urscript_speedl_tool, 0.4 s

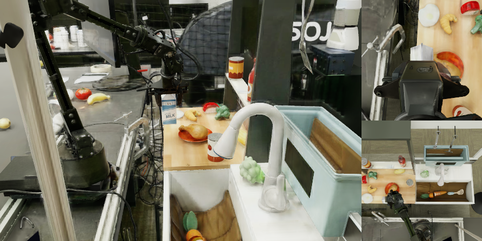R -38 285 791, -3 90 44, 100 -1 9, 38. Camera 549, -1 40 92, 100 2 0

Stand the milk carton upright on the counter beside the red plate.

speedl(in_tool([-0.036, 0.002, 0.078, 0.00, 0.00, 0.01]), a=5)
rq_move(80)
